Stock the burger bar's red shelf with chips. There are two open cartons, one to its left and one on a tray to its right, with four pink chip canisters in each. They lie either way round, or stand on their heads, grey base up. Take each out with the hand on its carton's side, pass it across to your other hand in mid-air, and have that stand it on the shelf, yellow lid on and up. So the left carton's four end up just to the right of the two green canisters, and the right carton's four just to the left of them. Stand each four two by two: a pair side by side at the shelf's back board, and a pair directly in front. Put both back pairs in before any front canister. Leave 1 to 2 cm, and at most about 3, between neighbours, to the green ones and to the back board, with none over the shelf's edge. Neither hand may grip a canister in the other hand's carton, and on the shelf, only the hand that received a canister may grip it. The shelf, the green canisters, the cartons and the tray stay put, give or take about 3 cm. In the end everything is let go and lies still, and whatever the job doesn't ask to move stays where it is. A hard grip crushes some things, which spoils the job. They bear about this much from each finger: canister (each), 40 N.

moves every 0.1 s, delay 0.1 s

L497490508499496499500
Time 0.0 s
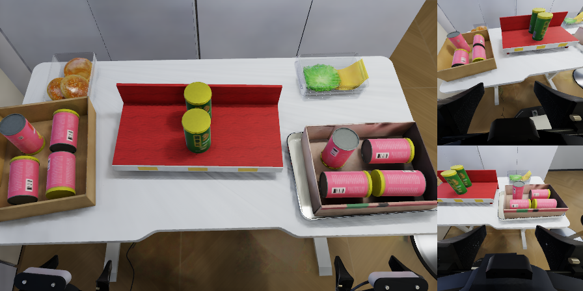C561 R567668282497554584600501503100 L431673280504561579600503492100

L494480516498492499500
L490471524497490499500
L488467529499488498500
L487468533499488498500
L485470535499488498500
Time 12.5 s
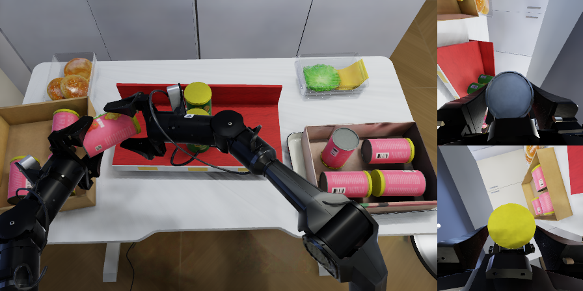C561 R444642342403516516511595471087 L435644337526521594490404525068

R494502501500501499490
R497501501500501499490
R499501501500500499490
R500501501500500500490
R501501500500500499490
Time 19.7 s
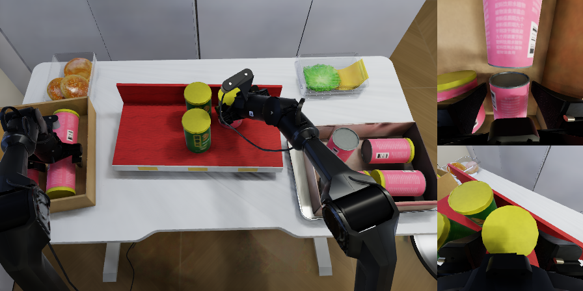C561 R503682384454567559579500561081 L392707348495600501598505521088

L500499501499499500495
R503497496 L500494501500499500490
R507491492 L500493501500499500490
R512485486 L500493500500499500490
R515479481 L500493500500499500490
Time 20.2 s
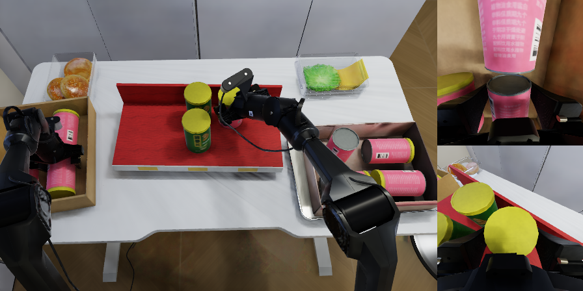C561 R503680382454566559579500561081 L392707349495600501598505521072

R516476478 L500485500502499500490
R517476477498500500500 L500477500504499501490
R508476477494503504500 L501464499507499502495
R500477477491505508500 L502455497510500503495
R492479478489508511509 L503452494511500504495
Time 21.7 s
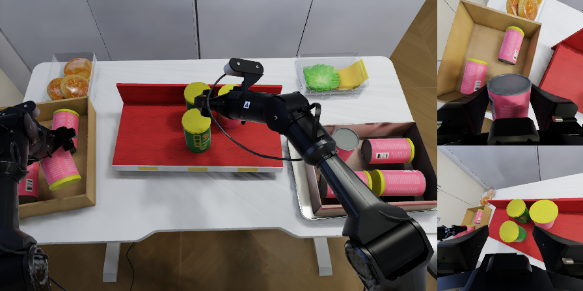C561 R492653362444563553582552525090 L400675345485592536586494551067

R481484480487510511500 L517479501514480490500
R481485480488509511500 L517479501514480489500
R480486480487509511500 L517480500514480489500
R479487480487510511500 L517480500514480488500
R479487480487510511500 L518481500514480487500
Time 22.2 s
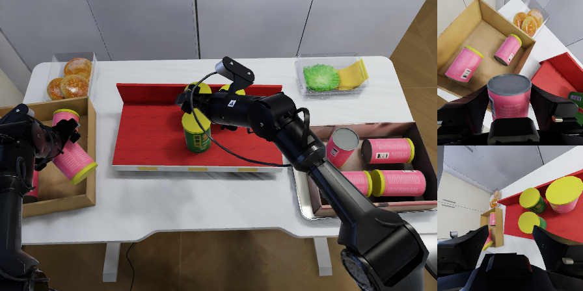C561 R481646355440562551572570500090 L407669345486587547565473571067

R478490480487510510500 L517481499514481486500
R477492480487510510500 L517481499514481486500
R476494480486510510500 L517481499513482485500
R475497480486510510500 L517481499513482485500
R475498480486509510500 L516482498513482484500
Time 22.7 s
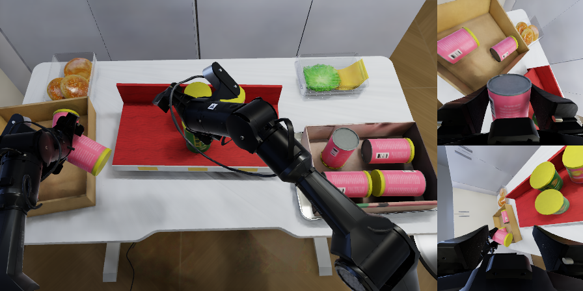C561 R471641347436559549558579480090 L413665344487583555541454579067

R476498480486509510500 L517482497513482483500
R476497480486509509500 L516482497512483483500
R476497480487509509500 L516482497512483482500
R476497480487509509500 L516483497512484482500
R477498480487509509500 L516483496512484482500
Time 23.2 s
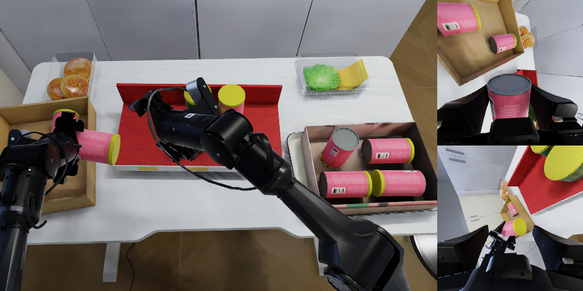C561 R460638338432557546541582459090 L419661342490577563510438578067

R485500487491506506500 L512486498509489487500
R486502491492505504500 L510486498508490488500
R486503494493505504500 L510486498508491488500
R486504494493505503500 L510486497508491488500
R491505495495503501500 L507488498507494491500
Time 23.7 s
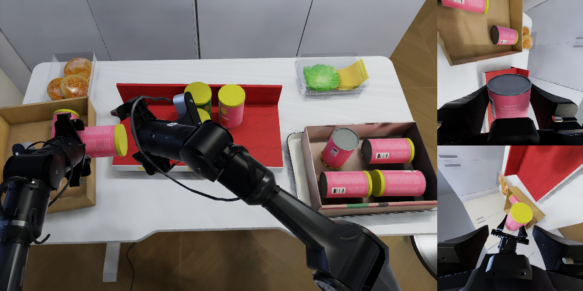C561 R452637334430555545528579446090 L424659340493573568487432572067

R494507500 L506489498506495493500
R496508504 L506489499505496493500
R496509505 L506489499505495493500
R496510505 L505489499505495493500
R497510504 L506489498506495493500
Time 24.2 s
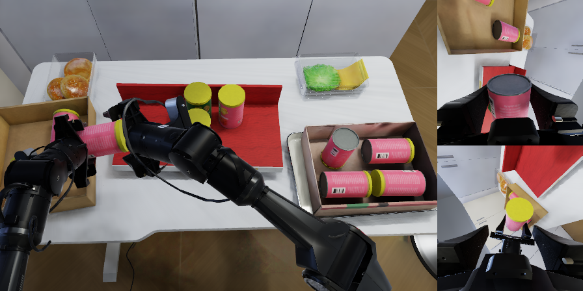C561 R449639334429555545526579444090 L426658340495571570477431569067

R497509504 L505489498506496493500
R497507504 L504489499505496494500
R499505503 L503490500504498496500
R501504501 L502491500504499497500
R502503500 L502491500504499498500
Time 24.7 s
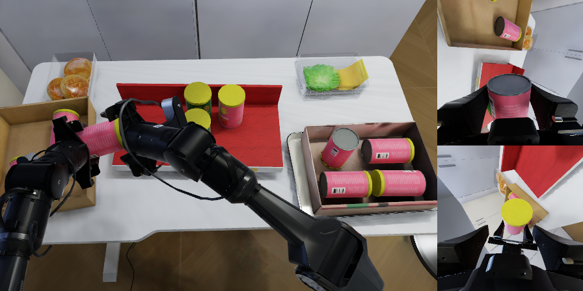C561 R447641335430556544527578444090 L427657339496570571470431566067

R502503500 L502491500503499499500
R502503501 L501491500503500499500
R502503501 L501492500
R502503501 L500493501
R502503500 L500495501
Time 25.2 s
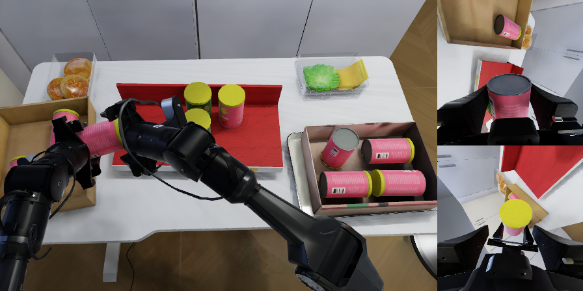C561 R447641336430556545527578444090 L427656339496569573469430565067

R501502500 L500496501
L500497501
L500498501
hold
hold
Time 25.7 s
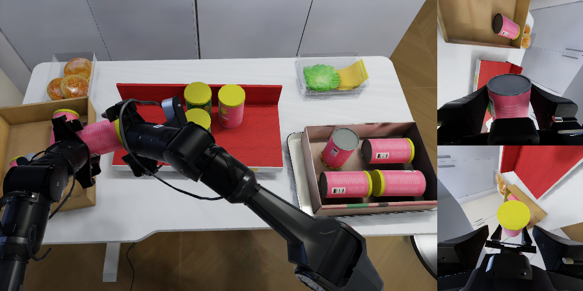C561 R447641336431557545528578444090 L428655339497568573470429564067

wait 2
R496505503501501500500
R492510505
R486515509501502500500
R481516512
R482511512
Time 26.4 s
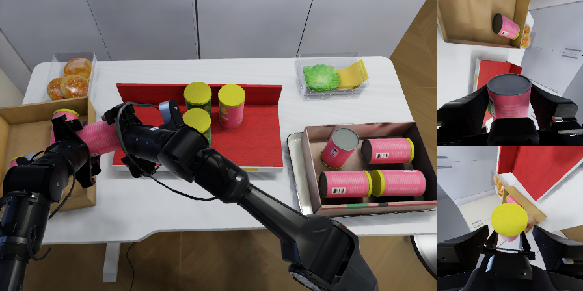C561 R444647338433559546529577443090 L428655339497568573470429564067

R484507511
R488502508501501503495
R490500506501501502495
R494498504501500502490
R497496501501500502490
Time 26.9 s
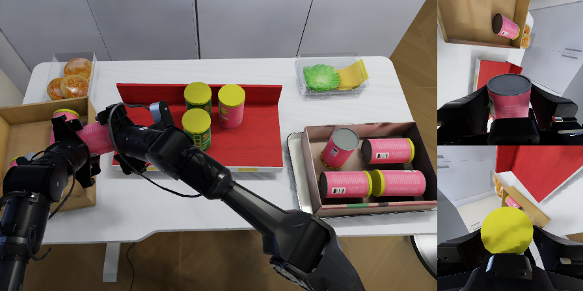C561 R440651341433558546528578444081 L428655339497568573470429564067

R499497500501500501490
R499497500501500501490
R499497500501500501490
R499498499500500501490
R499498499500500501490
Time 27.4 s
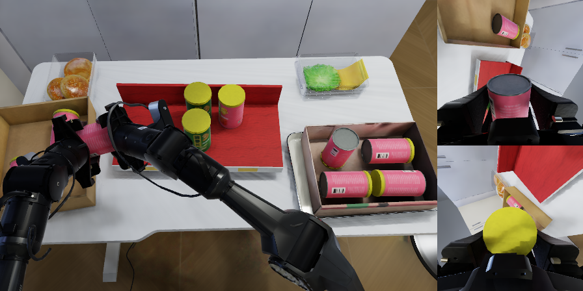C561 R439651341433557547527578444068 L428655339497568573471429564067

R499498499500500501495
R499499499500500501495 L500500500500499499532
R499499499500500501495 L500499500500499499532
R507493499501499500505 L500493492500499500520
R516487499502499499500 L500488485
